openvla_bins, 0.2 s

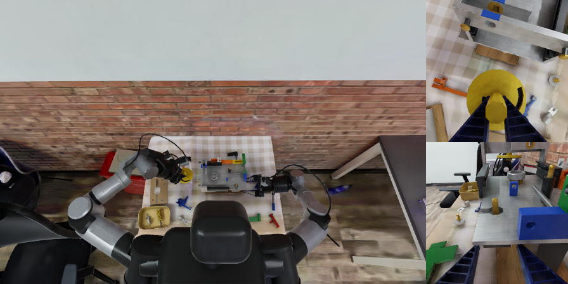R 162 244 1180, -98 9 15, -2 -89 45, 51. L -147 166 1114, 52 26 81, 32 83 -46, 18. Camera 1296, 0 -45 -89

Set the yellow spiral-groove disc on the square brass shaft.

128 128 128 128 128 128 126 143 114 98 128 132 134 9
